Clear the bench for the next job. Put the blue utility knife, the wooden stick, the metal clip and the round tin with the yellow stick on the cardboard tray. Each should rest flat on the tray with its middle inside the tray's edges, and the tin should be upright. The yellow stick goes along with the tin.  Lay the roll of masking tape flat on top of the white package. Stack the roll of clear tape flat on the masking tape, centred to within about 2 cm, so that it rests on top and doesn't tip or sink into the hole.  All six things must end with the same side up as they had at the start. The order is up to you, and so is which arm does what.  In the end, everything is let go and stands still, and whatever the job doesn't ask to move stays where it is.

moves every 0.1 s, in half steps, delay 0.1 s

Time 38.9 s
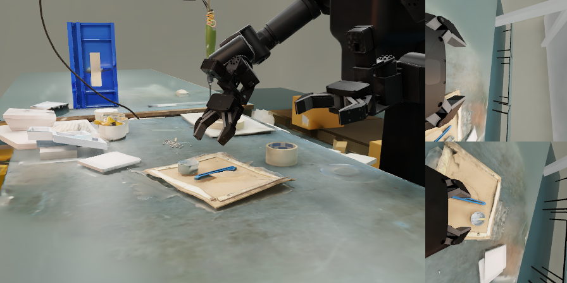C514 R501566513460578452423500564076e534511619 L545537442417525450448499586107e669532502

R564494533510478493506
R565498531510476493509
R564500533513476493506
R565500531513476493508
R564500530511476494506e501502513
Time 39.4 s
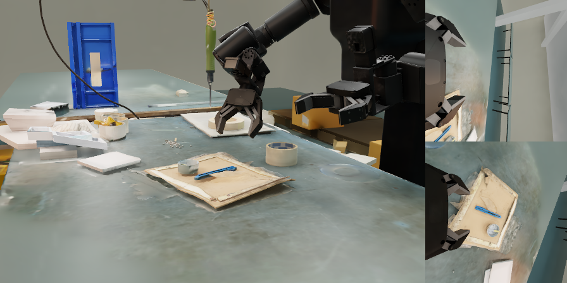C514 R518566521476585454411500546087e532509625 L545537442417525450448499586107e669532502

R564502533511476494508e504506510
R566504530511476494506
R565508531511478494508
R566510533513478496506
R538506519507486499500
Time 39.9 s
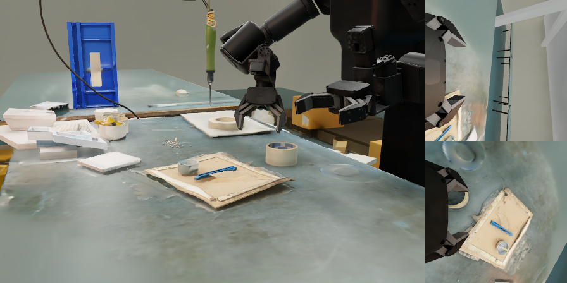C514 R534567529489591459404500527099e532509626 L545537442417525450448499586107e669532502

R534506514506488497505
R538508519506488497500
R541510519507488499500
R524506513504494499500
R521508510503494497500
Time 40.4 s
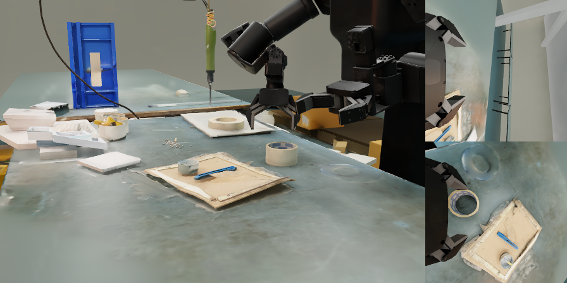C514 R542569533493593463402499518103e532509627 L545537442417525450448499586107e669532502

R523510509503494497500
R521512510504494499500
R520510509e494490500
R517508506501496499500e493488501
R511506509503496500500
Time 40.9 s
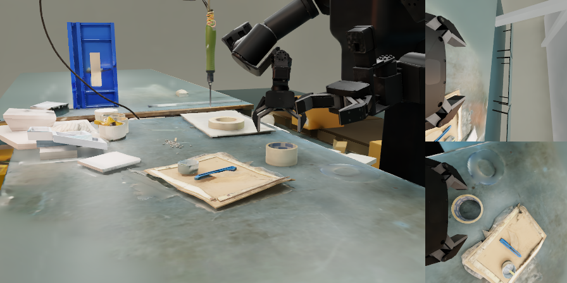C514 R547571534495593465401500513103e532509627 L545537442417525450448499586107e669532502

R510506507503496500500
R513506507
R511504503
R507502501
R504502501e496494499
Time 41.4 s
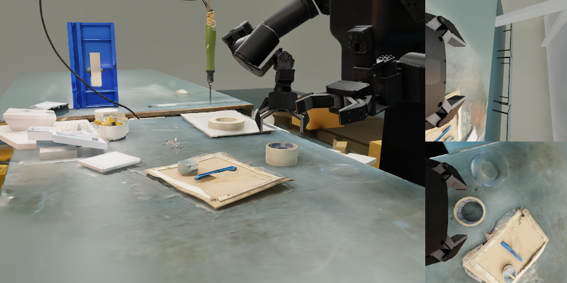C514 R548572536495594466401499511103e532508627 L545537442417525450448499586107e669532502

hold
hold
hold
hold
R500522497
R500536494
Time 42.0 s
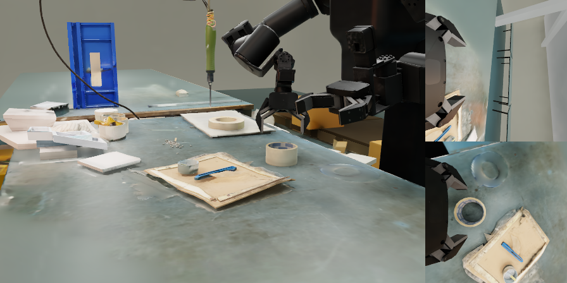C514 R548573535496594465401500511103e532508627 L545537442417525450448499586107e669532502

R504542496501498499500
R506526494
R504520496
R503518494
R504520496
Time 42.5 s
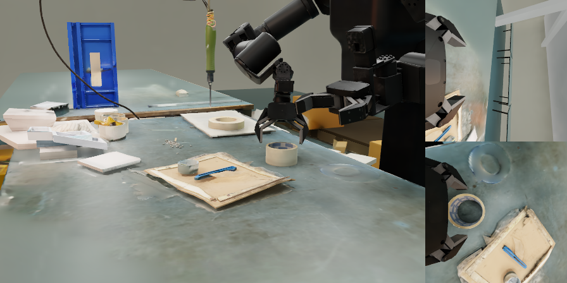C514 R548580534496594466401500511103e533510626 L545537442417525450448499586107e669532502

R503518497
R503516497
R503514497
R504514496
R504514496
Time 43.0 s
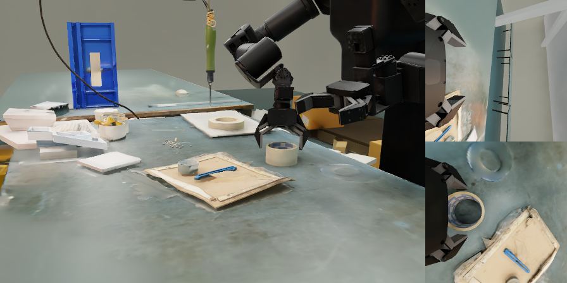C514 R548583534496594466401500511103e534511625 L545537442417525450448499586107e669532502

R503508497500500500460
R501504499500500500460
R503502497500500500460
R501502499500500500460
R503502500500500500460
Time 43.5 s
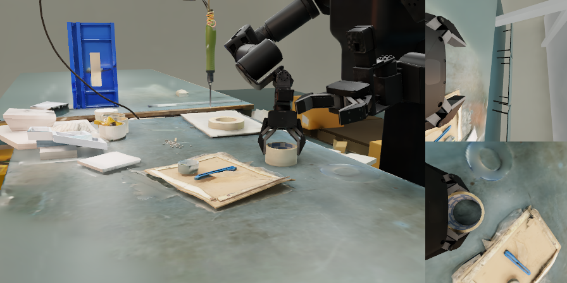C514 R548584534496594466401500511086e534511625 L545537442417525450448499586107e669532502

R503502500500500500460
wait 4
R501472501
R500444500
R493414499
R486404503
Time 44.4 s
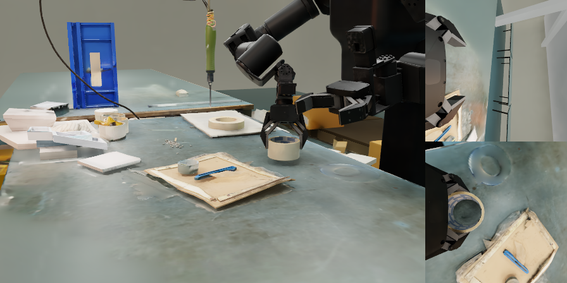C514 R550576534498594467401501511086e533509626 L545537442417525450448499586107e669532502

R479422524499504501490
R472444542500510503490
R466468559500516503490
R469478562497516503490
R469488568499518501490
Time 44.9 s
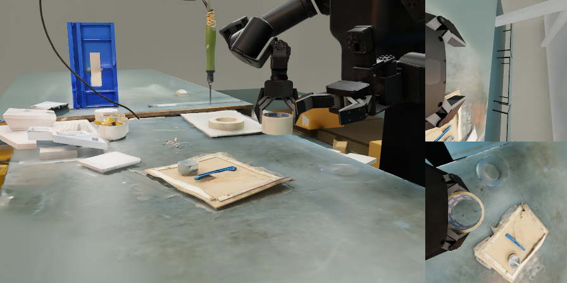C514 R544563545493594467402500520086e530504636 L545537442417525450448499586107e669532502

R473494569500520500490
R471496568500522500490
R473496569500522500490
R473496569500522500490
R473498569500522500490
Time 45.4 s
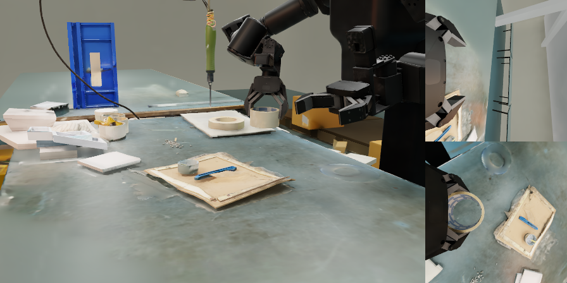C514 R537563563487594469407500537086e534501655 L545537442417525450448499586107e669532502

R473498569497524500490
R473496569497524500490
R473496572500524500490
R473496569501524501490
R473498569500524500490
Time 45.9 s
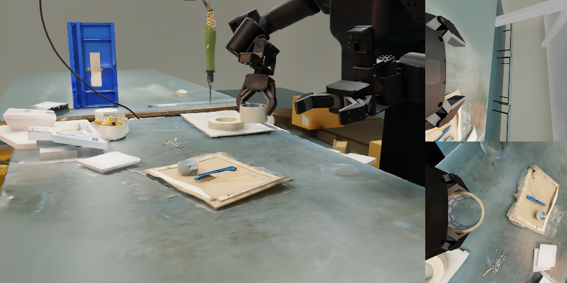C514 R531563580481594472417500556086e542495673 L545537442417525450448499586107e669532502

R473498569500522500490
R470496572501524501490
R473496569499524501490
R473496569499522501490
R473496572501522501490
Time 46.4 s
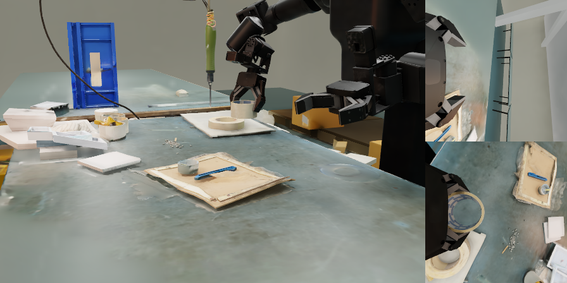C514 R524563597476594476430501572086e551484685 L545537442417525450448499586107e669532502

R471496571501524501490
R473498569500522500490
R473498569500520500490
R470498572501522501490
R471500573501522501490
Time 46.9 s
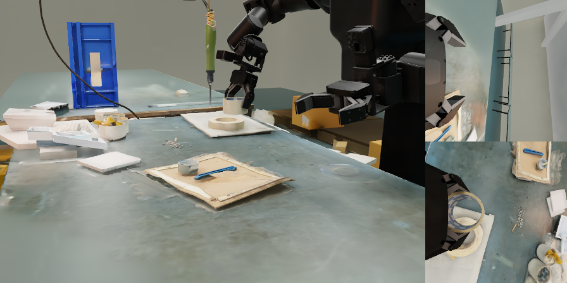C514 R518563614471594481446500584086e559473693 L545537442417525450448499586107e669532502

R474504571500520500490
R483504545501512501490
R486510537501510501490
R486514534500510500490
R483516540500510500490
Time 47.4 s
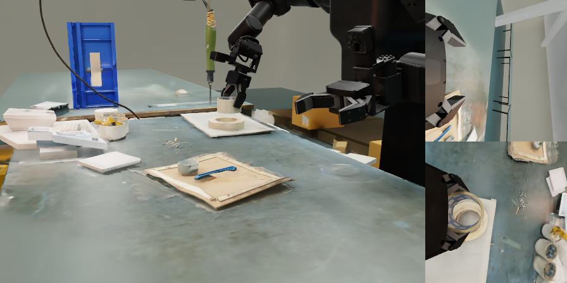C514 R514565626469594485456500590086e564467696 L545537442417525450448499586107e669532502

R489510525500506500490
R494514514
R494516506
R497518503
R497514500
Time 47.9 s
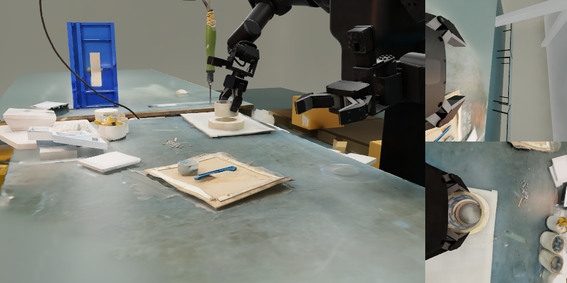C514 R512570630469594486459500591086e564467696 L545537442417525450448499586107e669532502

R497512500
R497510500499502501490
R497510500
R500512500
R499506499
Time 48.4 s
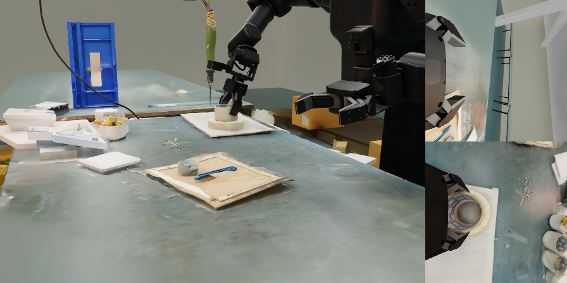C514 R512573631469594486459500591086e564469696 L545537442417525450448499586107e669532502

hold
R497498497
R497498497
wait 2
R497498500500500500522
R497500500500500500522
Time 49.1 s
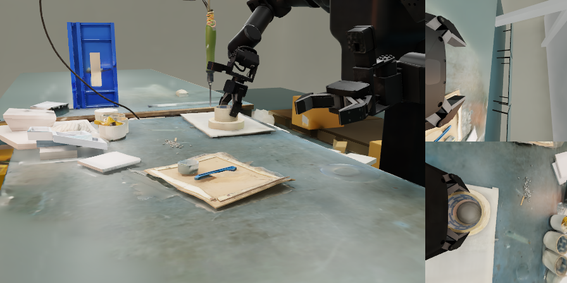C514 R512573631469594486460500591086e563469695 L545537442417525450448499586107e669532502

R499500499500500500520
R500500500500500500507
hold
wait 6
R504474501
R508450503
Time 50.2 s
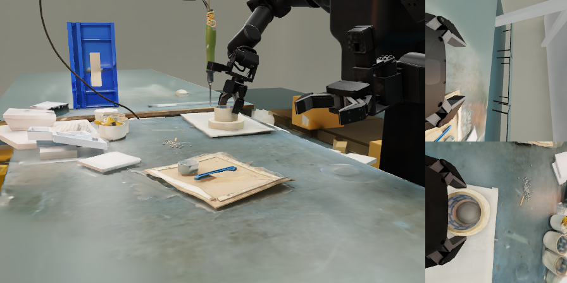C514 R513572631470594486460501591107e564468696 L545537442417525450448499586107e669532502

R499428507500500500493
R494420511501502499493
R469434517504502499486
R450454518503500497489
R435476520501502496483
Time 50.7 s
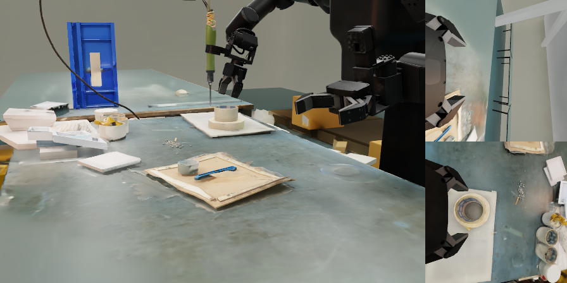C514 R509557634473595488460500592093e566463696 L545537442417525450448499586107e669532502

R432488520501502496488
R433500518503502494482
R433504518503504494488
R436514515501504496482
R439522518501504496487
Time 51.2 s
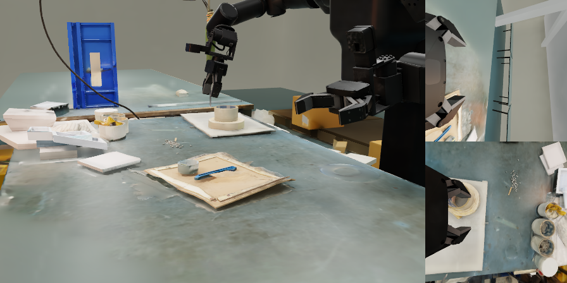C514 R494557640477597491462500592069e558471693 L545537442417525450448499586107e669532502

R448536515501502493482
R452542514501502493488
R465546510501502493483
R475542508501502496489
R483536506501502496493
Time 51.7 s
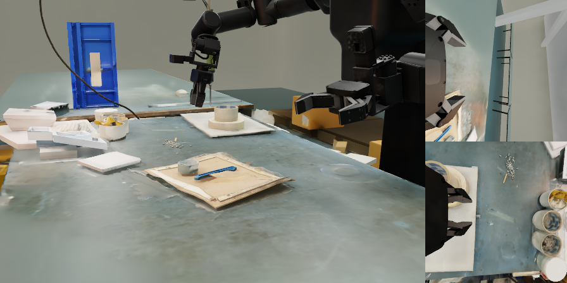C514 R483567643482598493463500593044e550480687 L545537442417525450448499586107e669532502

R489520503
R490518501500502497491
R492518503501500499491
R493520501501500499494
R494516500e496518490
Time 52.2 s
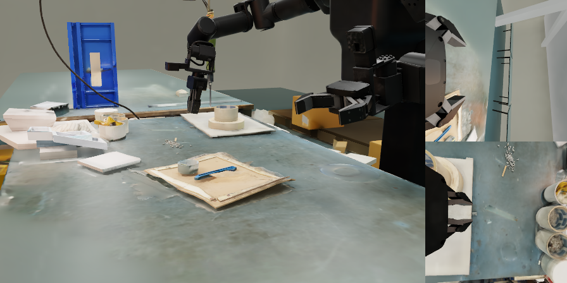C514 R481572645484599494464500593035e548483684 L545537442417525450448499586107e669532502

R494514500
R497514500
R497516503
R497514503500500497500
R500512500
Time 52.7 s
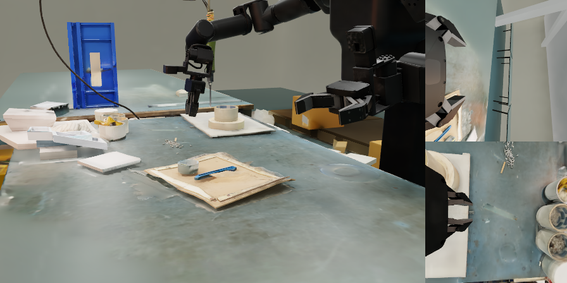C514 R479575645485599494464500593035e547486682 L545537442417525450448499586107e669532502

R500506497
hold
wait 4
R497516500
R496530499
R497534497
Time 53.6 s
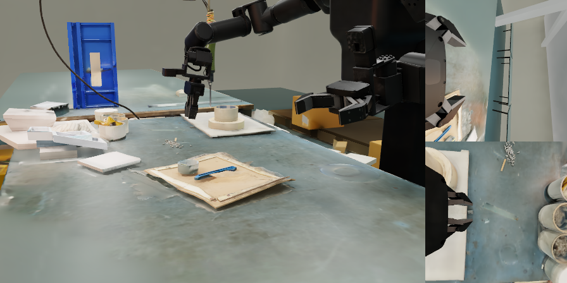C514 R478578645485599494464500593035e546487681 L545537442417525450448499586107e669532502

R501524499
R500520500
R500518500
R501518499
R501516499
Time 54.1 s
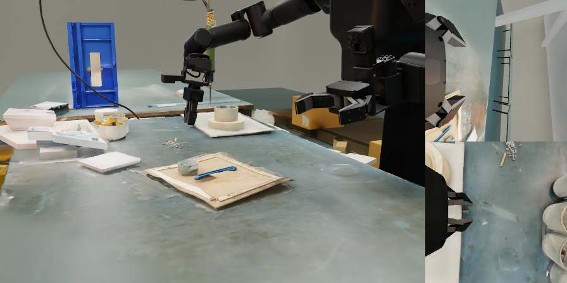C514 R478582645485599494464500593035e545490679 L545537442417525450448499586107e669532502

R500516500
R500516500
R500516500
R503510500500500500491
R503506500500500500491
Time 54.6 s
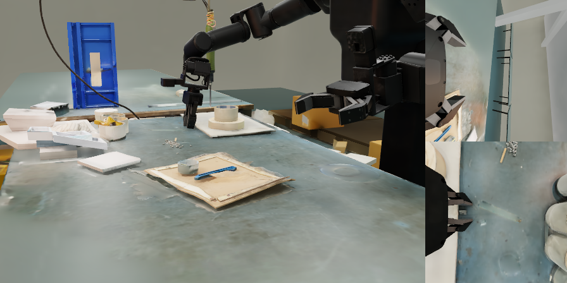C514 R477585644485599494464500593032e545491678 L545537442417525450448499586107e669532502

R503502500500500500482
R501502501501502499482
R501502501501500499485
R501502501500500500489
R501502501500500500491
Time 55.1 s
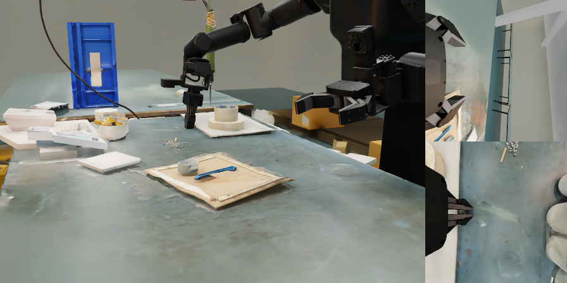C514 R477586644485599494464500593011e544491678 L545537442417525450448499586107e669532502

R503502503500500500495
R503500503500500500495
R501500501501500499495
hold
hold
